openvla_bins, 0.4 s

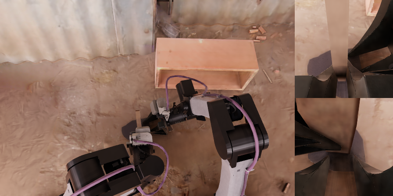R -2 105 886, -94 30 15, -21 -88 42, 39. L -26 111 863, -9 -84 54, 100 -9 2, 13. Camera 864, 1 -43 -90

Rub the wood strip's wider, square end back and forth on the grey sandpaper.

128 128 128 128 128 128 113 129 140 122 128 128 128 0
